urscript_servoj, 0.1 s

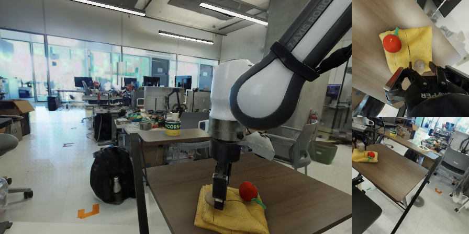R joints 14 45 7 -107 -12 150 -15, 572 227 50, -3 -1 -100, -71 71 1, 60. Camera 252 505 335, 90 -39 -18, -38 -92 6
servoj([0.2447, 0.7834, 0.1211, -1.8674, -0.2084, 2.6102, -0.2684])
rq_move(82)

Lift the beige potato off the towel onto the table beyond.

servoj([0.2446, 0.8201, 0.1198, -1.8374, -0.2096, 2.6373, -0.2705])
rq_move(81)
